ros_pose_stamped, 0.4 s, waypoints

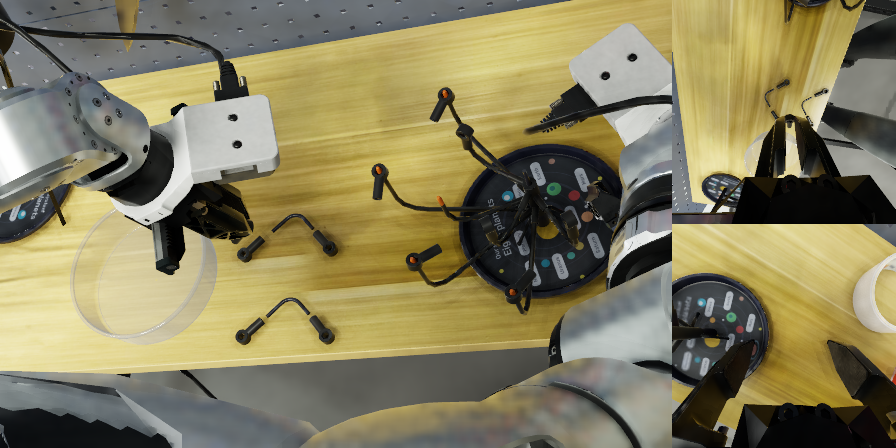R 331 -160 16, 42 25 -87, 60 -80 6, 82. L 250 120 94, 9 -18 -98, -94 -34 -2, 10. Camera -15 -215 697, 37 37 -85, 15 -93 -33
right_pose: {position: {x: 0.3314, y: -0.1598, z: 0.0159}, orientation: {x: -0.916, y: -0.312, z: -0.247, w: 0.051}}
right_gripper: {position: 0.0818}
left_pose: {position: {x: 0.2499, y: 0.1204, z: 0.0938}, orientation: {x: 0.814, y: -0.572, z: 0.090, w: 0.049}}
left_gripper: {position: 0.0096}

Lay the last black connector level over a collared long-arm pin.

right_pose: {position: {x: 0.3295, y: -0.1634, z: 0.0141}, orientation: {x: -0.920, y: -0.307, z: -0.240, w: 0.043}}
left_pose: {position: {x: 0.2591, y: 0.0360, z: 0.1253}, orientation: {x: 0.794, y: -0.497, z: 0.305, w: 0.170}}
left_gripper: {position: 0.0038}
